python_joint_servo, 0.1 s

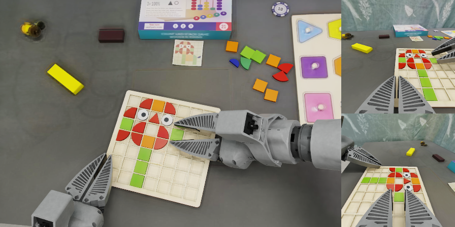R joints -75 -20 -22 -103 -10 -31 69, 462 82 29, 12 81 -57, 99 -14 -1, 32. L joints 139 35 -9 -145 -36 31 17, 394 235 19, 81 -13 -58, -16 -99 0, 6. Camera 338 35 623, 27 11 -96, 9 -99 -9
right.servo_j([-1.300, -0.352, -0.385, -1.801, -0.178, -0.533, 1.208])
right.gripper.move(0.032)
left.servo_j([2.423, 0.606, -0.152, -2.525, -0.632, 0.543, 0.289])
left.gripper.move(0.006)

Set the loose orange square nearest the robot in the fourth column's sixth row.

right.servo_j([-1.296, -0.356, -0.383, -1.822, -0.178, -0.558, 1.213])
right.gripper.move(0.033)
left.gripper.move(0.002)
